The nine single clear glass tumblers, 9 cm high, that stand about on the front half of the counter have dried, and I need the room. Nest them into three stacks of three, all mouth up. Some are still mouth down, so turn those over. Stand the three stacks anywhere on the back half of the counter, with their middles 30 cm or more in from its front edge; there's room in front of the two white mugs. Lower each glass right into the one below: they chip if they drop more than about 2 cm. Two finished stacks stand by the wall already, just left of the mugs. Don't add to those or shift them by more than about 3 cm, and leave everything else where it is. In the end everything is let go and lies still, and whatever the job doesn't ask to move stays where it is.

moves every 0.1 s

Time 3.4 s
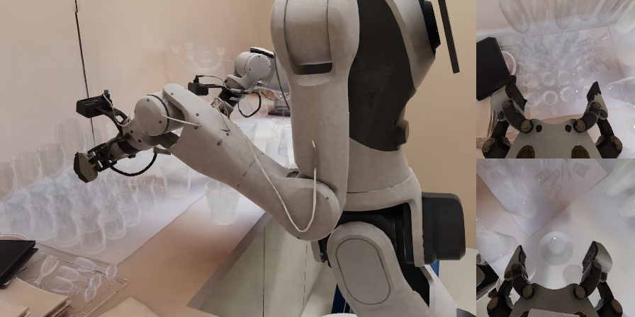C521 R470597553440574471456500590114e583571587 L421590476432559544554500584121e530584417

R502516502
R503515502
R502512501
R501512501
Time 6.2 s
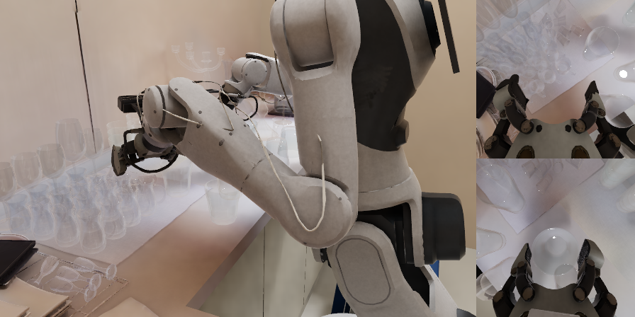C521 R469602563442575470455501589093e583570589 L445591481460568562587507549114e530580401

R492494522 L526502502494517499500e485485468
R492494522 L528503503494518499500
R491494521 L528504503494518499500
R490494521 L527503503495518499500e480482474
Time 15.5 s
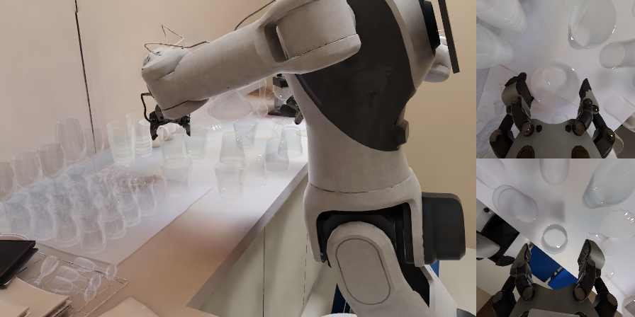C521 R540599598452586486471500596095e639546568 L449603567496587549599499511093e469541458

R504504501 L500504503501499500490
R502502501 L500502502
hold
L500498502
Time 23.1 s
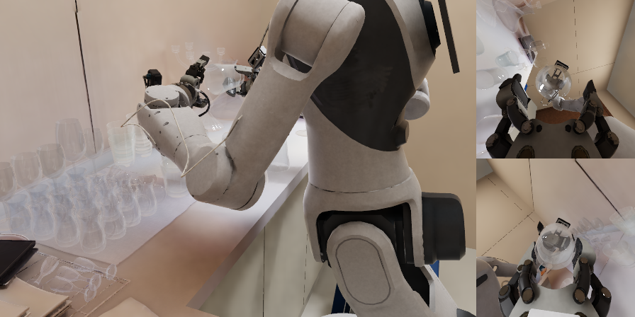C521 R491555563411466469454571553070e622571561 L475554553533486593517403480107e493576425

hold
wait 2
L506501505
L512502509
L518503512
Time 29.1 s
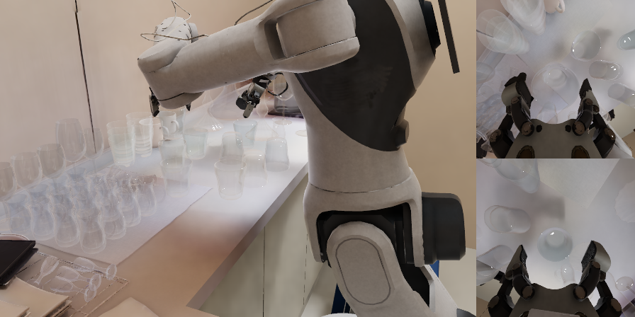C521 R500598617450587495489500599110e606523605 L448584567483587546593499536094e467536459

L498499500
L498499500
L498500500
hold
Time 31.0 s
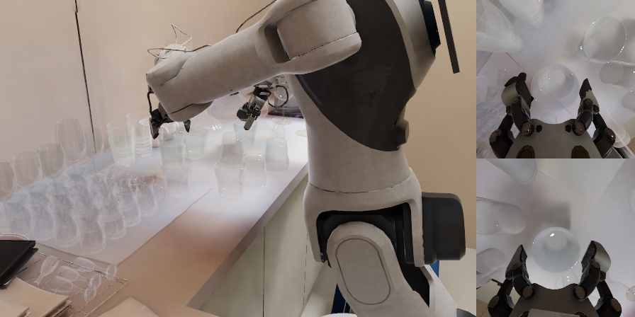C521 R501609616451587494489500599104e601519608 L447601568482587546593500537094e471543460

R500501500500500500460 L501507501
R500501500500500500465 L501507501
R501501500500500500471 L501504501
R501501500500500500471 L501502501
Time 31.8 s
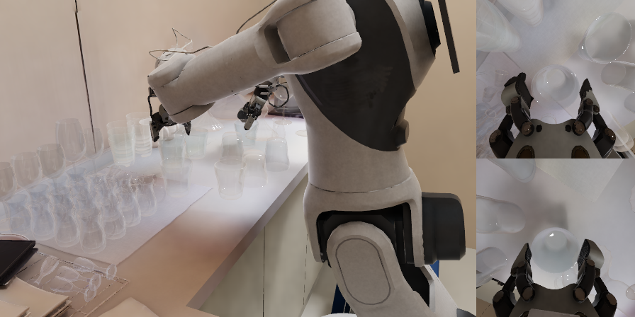C521 R502608616452588494489500599093e603520607 L447603568482587546593500537100e472544460

R497471499 L501498500500500500512
R494461500 L500496500
R493467501 L499496500
R494463500 L499488499
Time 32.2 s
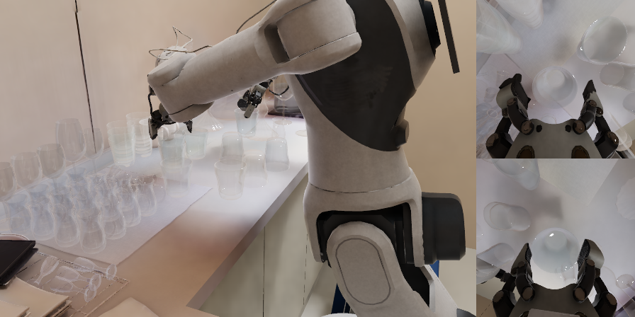C521 R502597617452588494489500599093e608525605 L447601569482587546593500537107e471543460

R496455499 L500479498
R491454501 L506474502500503500500
R490462502501499502490 L512475504500505500500
R486475502 L520482507500506499494
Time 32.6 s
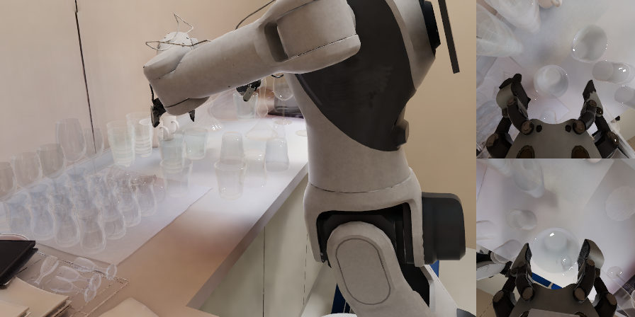C521 R500583616452587494489501599093e607525605 L450592570484587547595500532106e470540460

R480482504501498502490 L525488509500507499494
R477493506 L530495509500507500492
R476500506501498500490 L530499510500507500495
R477507505502498499490 L530503510499507500494
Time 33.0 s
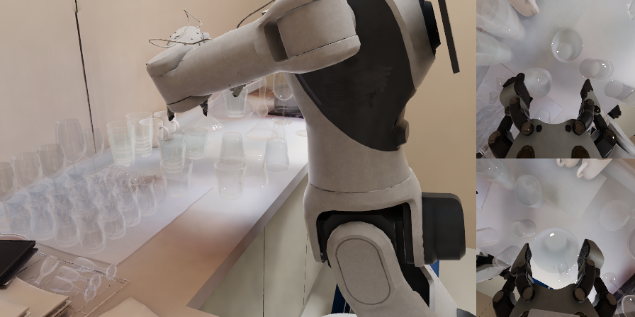C521 R491581618450587493487501599093e599514608 L461589574489586549597500523097e471539463

R477509505502498499490 L530505509499507499500
R479512504501498499490 L531506509499508499500
R480514504 L530507509499507500500
R481516503500498500490 L530509510499507500500
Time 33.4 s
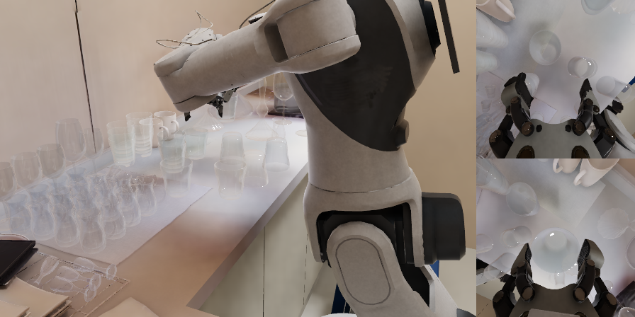C521 R483586620451587492485500599093e587506610 L474591578494587550599500512095e474540467

R480516503e468489500 L529510510500507500500
R482518503501498500490e469492499 L528510509500507500500
R485518502501497499490 L526511508499507499500
R491512501 L516507505499504499500
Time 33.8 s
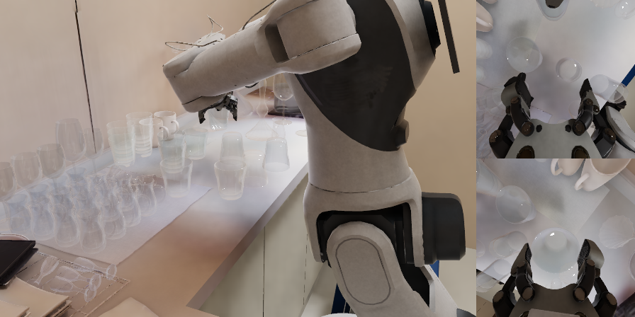C521 R477594621452587491483500598093e576504610 L484595582499587550600500503095e477541471

R492509501 L513507504500503500500
R491509500 L514508505500503500500
R493509499 L515509504499503500500
R494507499500499501490 L512507503500503500500
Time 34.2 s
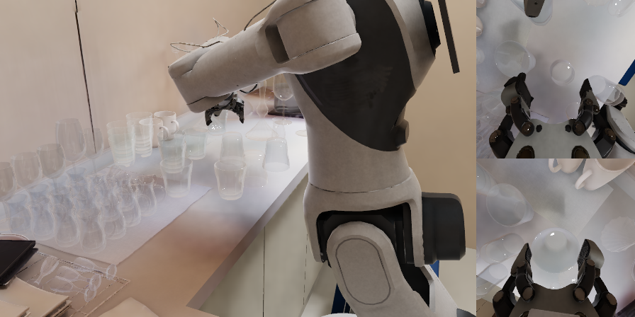C521 R475598621452587491482500598093e572505609 L490597584501587550600500498095e480542473

R495502500 L507505502
R496502500 L504505501
R496502500 L504506501499501500500
R496503499 L506507501499502500500
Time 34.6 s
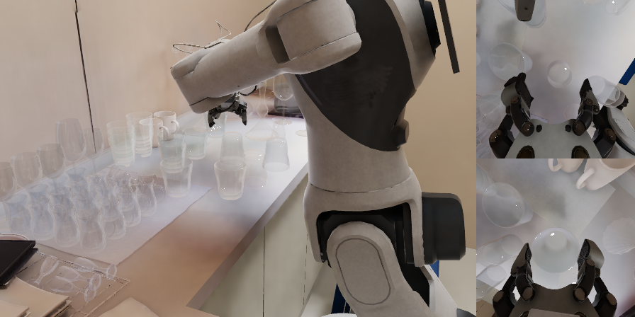C521 R475600621452587491482500598093e570506609 L492599585502587550600500496095e481543474

R496503500500499501490 L505506501
R496503500 L505506501500502500500
R496502500 L504506501
R496499499 L502504500
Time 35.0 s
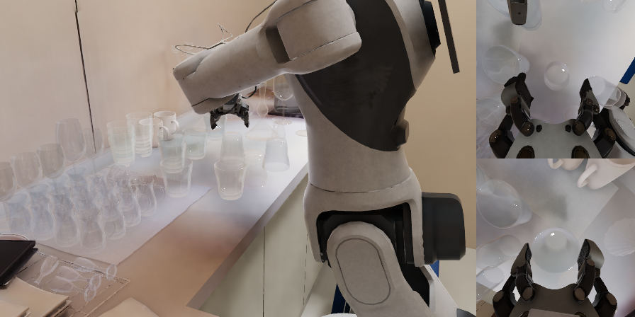C521 R475603622452587491482501598093e569506609 L493601586503587550600500494095e482543474

R497497499 L501502499
R497496500
R497496500
R496496499
R497497499
R498498500
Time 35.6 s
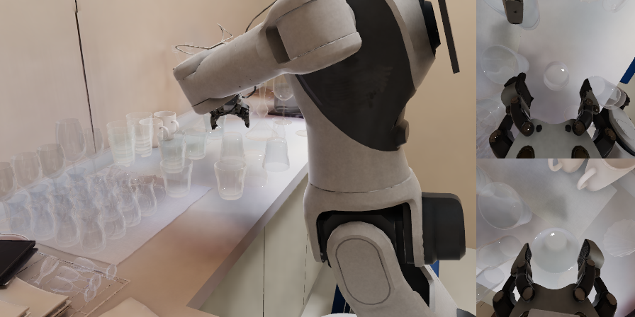C521 R474602622452587491481500598093e569506609 L494601585503587550600500494095e482543474

hold
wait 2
R500507500 L501510500
R500514500 L503520501
R502513500 L503516500
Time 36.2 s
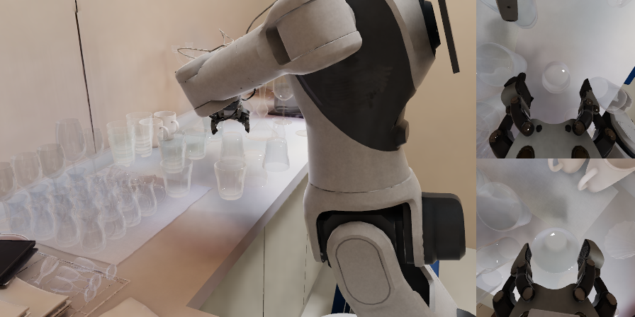C521 R473604621451587490481500598093e568507609 L494606585503587550600500494095e483545474

R502510501 L502513500
R501508501 L501513501
R502509500 L501514500
R501507500 L501511501
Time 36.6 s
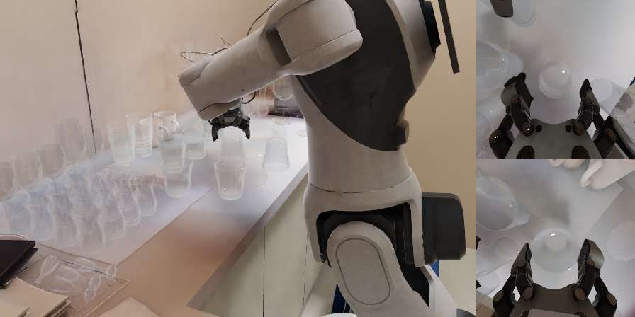C521 R473607621451587490481500598093e567508609 L494611585503587550600500494095e484547474

R501506501 L501508501
R501504501 L501505500
R501503500 L501505500
R501503500 L500506501
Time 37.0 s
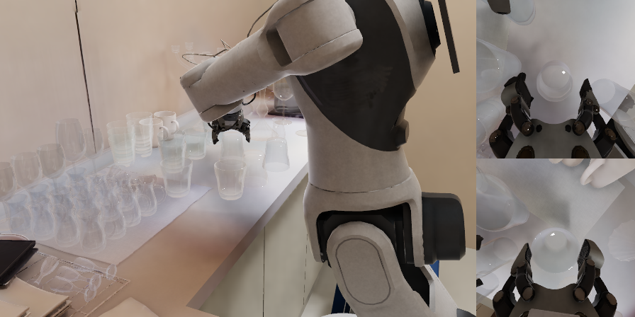C521 R474608621451587490481500598093e566509609 L494613585503587550600500494095e485548475

R501504500 L500507501
R501504500 L501505501
R501502501501500500516 L501503500500500500460
R501501501501500500516 L501502501500501500460
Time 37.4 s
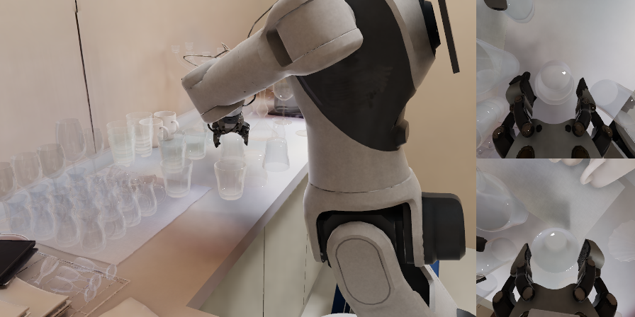C521 R473609622451587491481499598099e566509609 L494615585503587550600500494075e486548475

R501501500500500499513 L500501501500501500467
R502503499 L500500500500500499481
R501502499 L500500500500500499481
R501502500 L500501500500500500481
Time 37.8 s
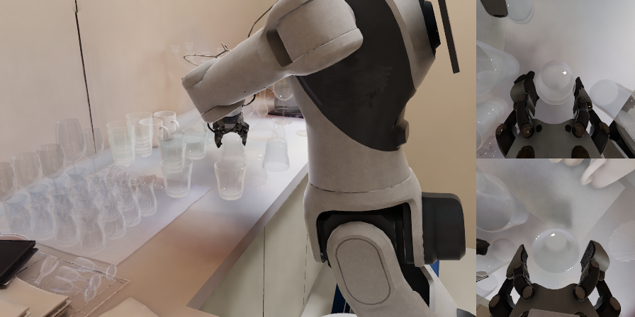C521 R473609621451587491481500598108e566509609 L494615586504587550600500493068e486548475

hold
hold
R501488500 L500490499501499499490
R501475500 L500480499
R499469495494501502500 L499470499508499496490
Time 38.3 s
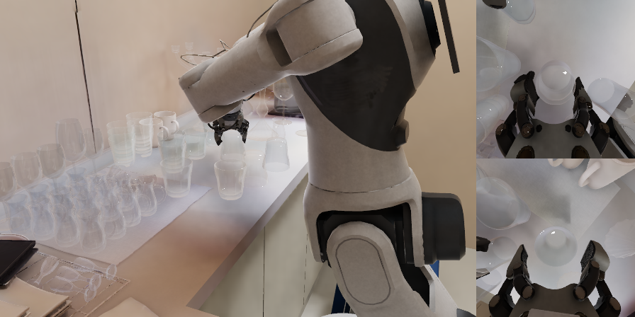C521 R474603621452587490481501598108e568507609 L494611585505586552600498494069e484548472

R500472489489502503500 L499466498514498493490
R503475484486503503500 L496469492516497492490
R504475479483503504500 L498470490517497491490
R505475477481503504500 L498472488517497491490
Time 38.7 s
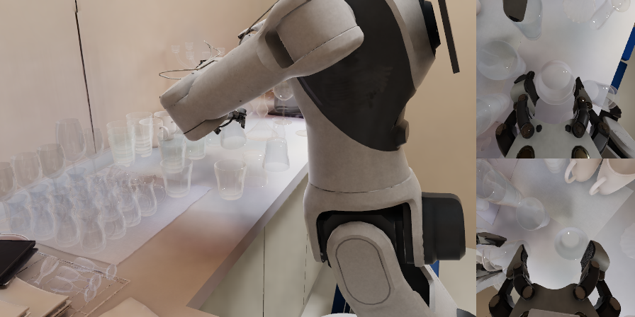C521 R475593614448581472484523596108e575507610 L493599582511571570599487497069e477554458

R505477477481503503500 L497473486516497491490
R505478476482503503500 L496473485516496491490
R505478475482504503500 L496472485517496491490e505521461
R506478475482504503500 L496474484517497491490e508521462
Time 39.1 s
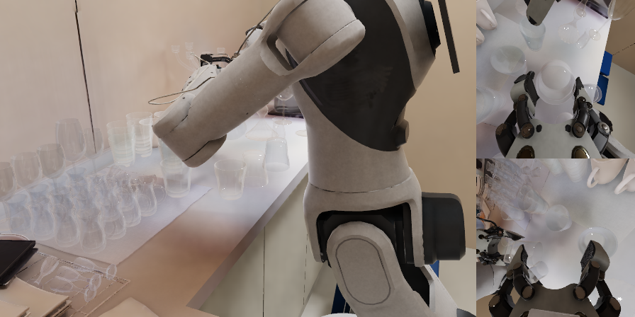C521 R477584604443569455488547587108e582509610 L492588576516551585597475497069e477561442

R506479474482503504500 L496474483517497491490
R506479474482503504500 L495475482516496491490
R507480474481503503500 L495475481516497491490
R506480474481503503500 L495475481517497491490
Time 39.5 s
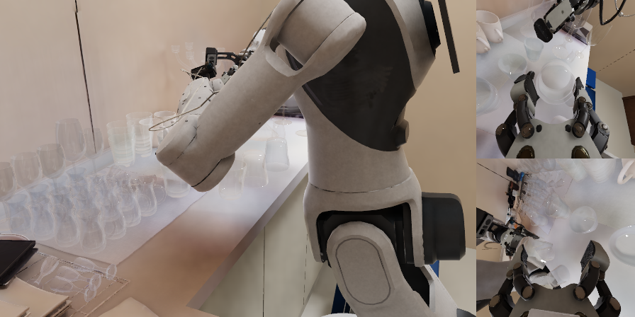C521 R480576593438552441489569572108e588512610 L490578568517528595593464494069e481567428

R506481473482503503500 L494476481517496492490
R507481472482503503500 L495477480516496492490
R507481473481503503500 L494477480516497491490
R507482473481503503500 L494477480517497491490
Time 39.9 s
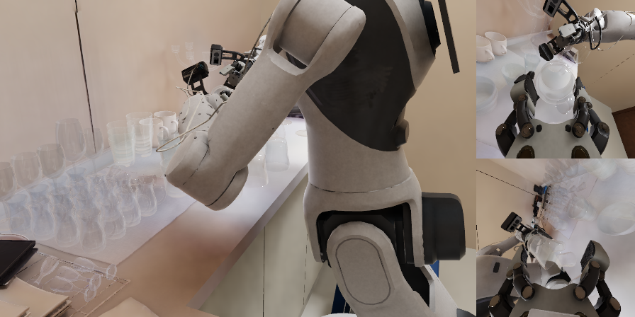C521 R482568582433531433489585551108e594516609 L488569560514502599588454488069e486570417

R508483472481503503500 L493478480516496491490e521511481
R508483472481503503500 L494478479516496491490e521510483
R508483473481503502500 L493477478517496491490
R507483473481503502500 L493478478516497492490
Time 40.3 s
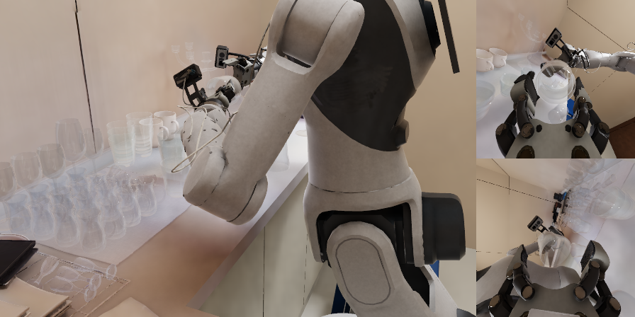C521 R484560572429510430487595527108e599519608 L485561551508478597582447481069e494574411

R507483472481504503500 L493479479516497492490
R507486475484503502500 L494481481514497493490
R507488478486502501500 L495485484511497493490
R504493489492501501500 L497490491507498496490
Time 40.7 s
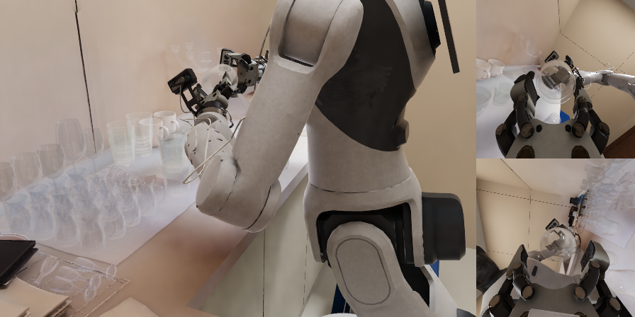C521 R487555563426493433484598507108e602521607 L483555544501461592578442474068e498575408

R502499496 L499494497
L499496499
L499496500
L499496500
